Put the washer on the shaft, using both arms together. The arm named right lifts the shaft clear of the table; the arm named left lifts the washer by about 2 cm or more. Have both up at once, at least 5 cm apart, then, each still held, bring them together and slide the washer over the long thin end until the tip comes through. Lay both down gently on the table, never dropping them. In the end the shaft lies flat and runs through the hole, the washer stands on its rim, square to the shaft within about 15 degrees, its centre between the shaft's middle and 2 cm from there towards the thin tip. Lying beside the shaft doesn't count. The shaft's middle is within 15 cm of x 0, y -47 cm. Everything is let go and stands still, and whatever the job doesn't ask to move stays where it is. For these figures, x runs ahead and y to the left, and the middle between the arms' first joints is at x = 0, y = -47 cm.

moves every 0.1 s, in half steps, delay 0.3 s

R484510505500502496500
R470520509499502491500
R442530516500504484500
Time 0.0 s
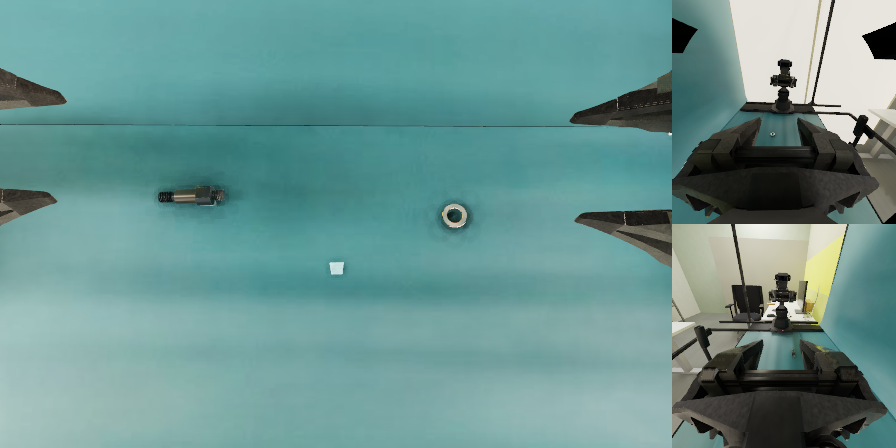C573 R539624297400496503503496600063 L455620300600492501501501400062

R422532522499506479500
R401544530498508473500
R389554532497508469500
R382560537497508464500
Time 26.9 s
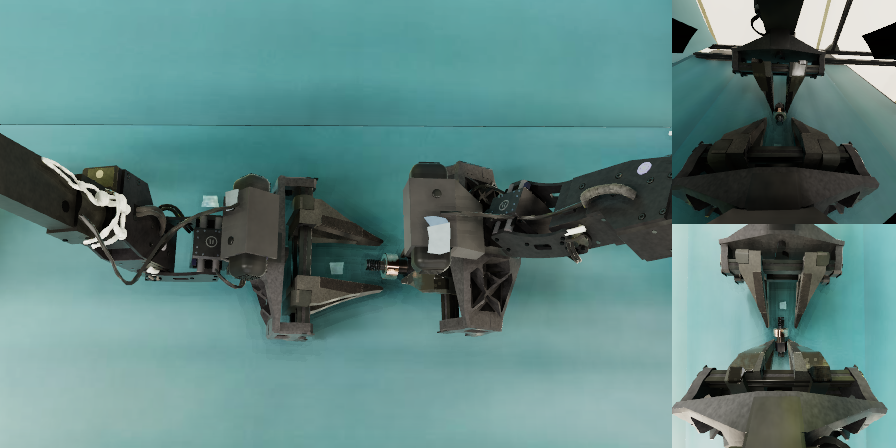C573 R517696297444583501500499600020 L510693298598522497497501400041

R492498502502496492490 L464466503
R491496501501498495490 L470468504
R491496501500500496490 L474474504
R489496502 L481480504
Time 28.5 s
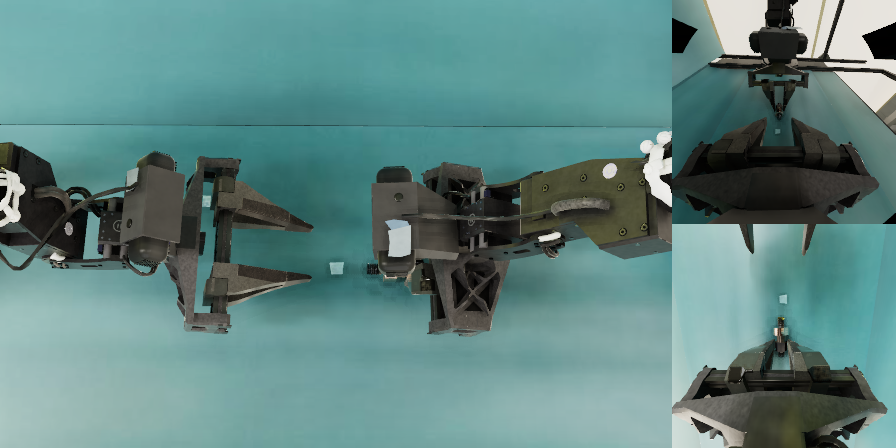C573 R518698297459591500500499600020 L494680298598520497497502400041

L500500504
L500500504
hold
hold
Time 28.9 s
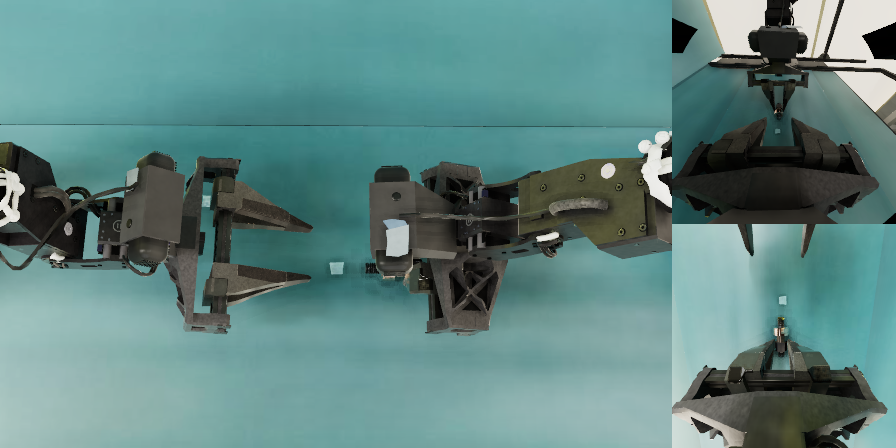C573 R517698298459591501500499600020 L494680298598520497497502400041

R500500500500500500522
R500500500500500500522
R500500500500500500516
hold
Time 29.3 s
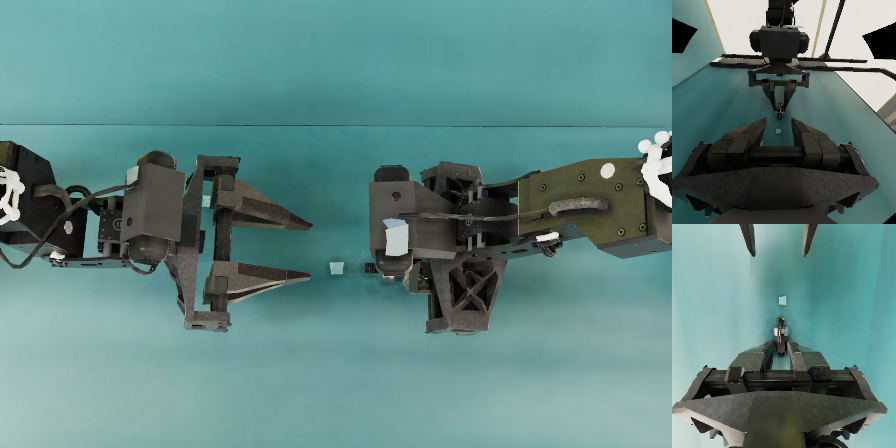C573 R517698298459591501500499600022 L494680298598520497497502400041

hold
hold
hold
R504486500
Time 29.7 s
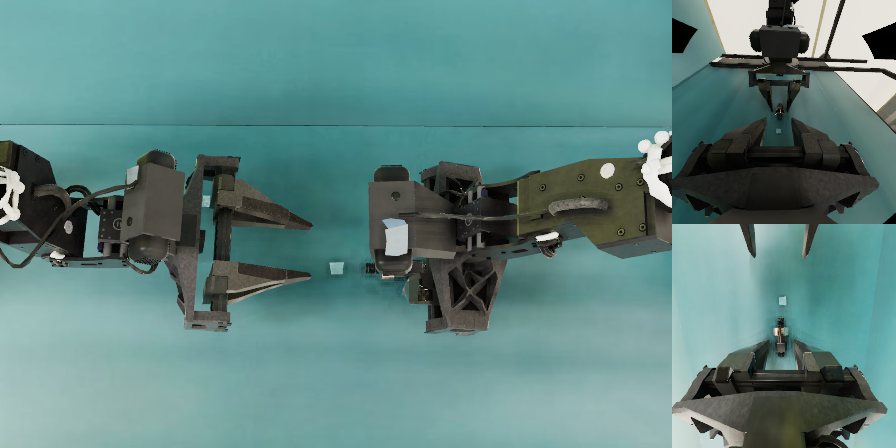C573 R517698298459591501500499600040 L494680298598520497497502400041

R509472499
R518436499
R524404502
R529394501
R528396500
R519422500
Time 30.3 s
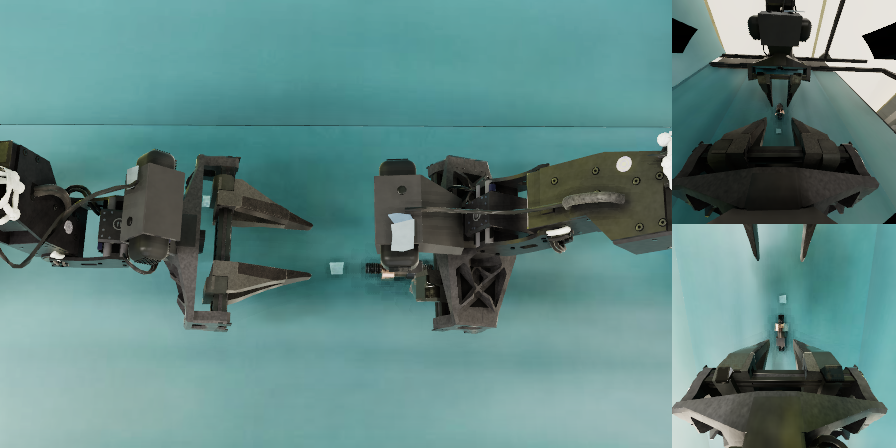C573 R519692297460592501500499600040 L494680298598520497497502400041

R513444502
R505468504
R501482502
R497488502
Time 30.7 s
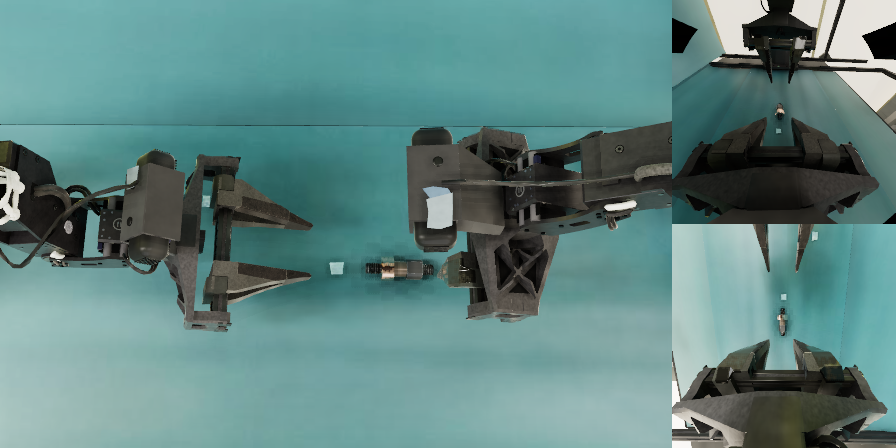C573 R523677297460592501500499600040 L494680298598520497497502400041

R497490502
R497490502
R497490502
R497492502
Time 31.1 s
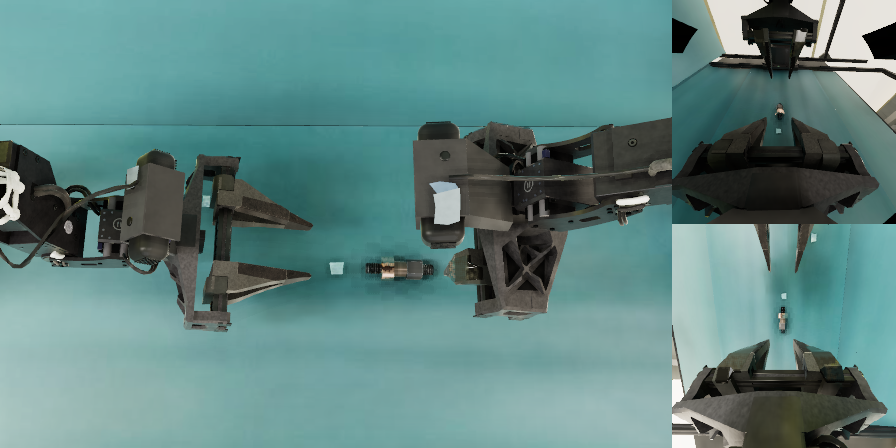C573 R524675297460592501500499600040 L494680298598520497497502400041

R498496501
hold
hold
hold
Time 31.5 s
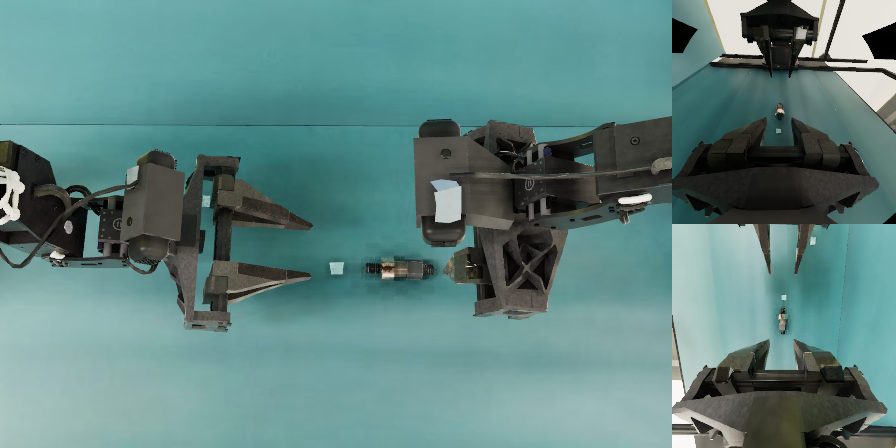C573 R524674297459591501500499600040 L494680298598520497497502400041

hold
hold
hold
hold
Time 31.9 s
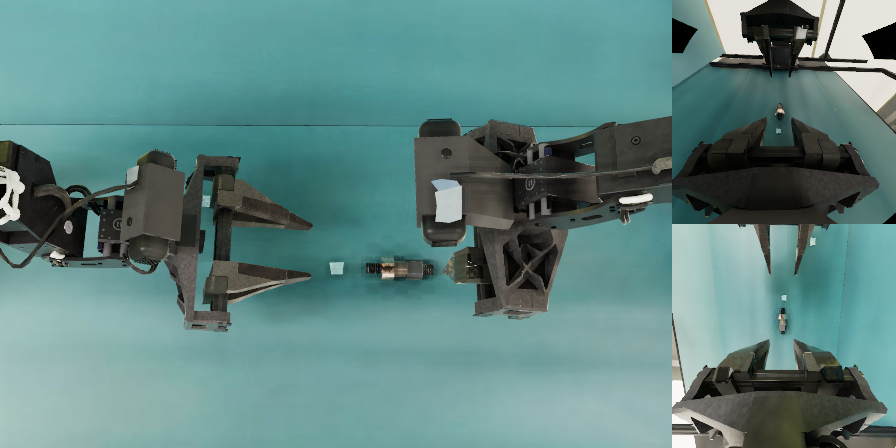C573 R524674297459591501500499600040 L494680298598520497497502400041

hold
hold
hold
hold
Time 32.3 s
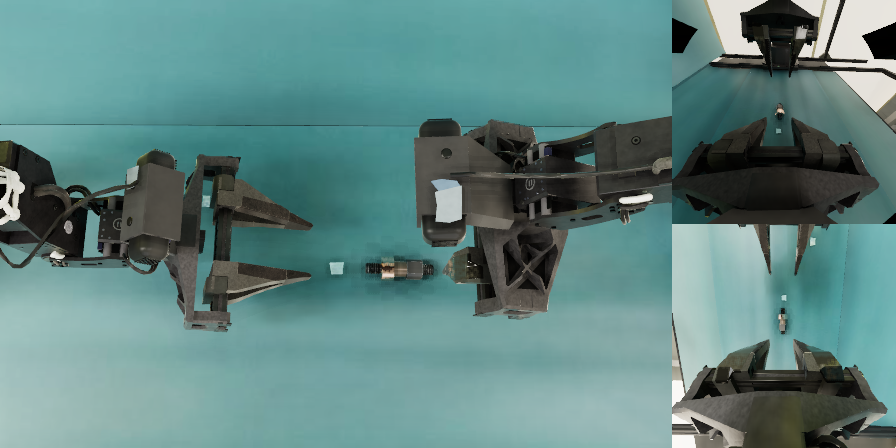C573 R524674297459591501500499600040 L494680298598520497497502400041

hold
hold
hold
hold
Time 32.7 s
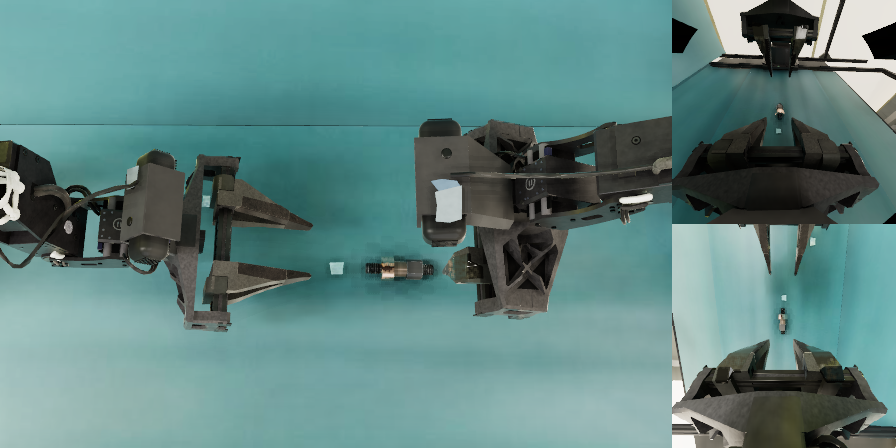C573 R524674297459591501500499600040 L494680298598520497497502400041

done
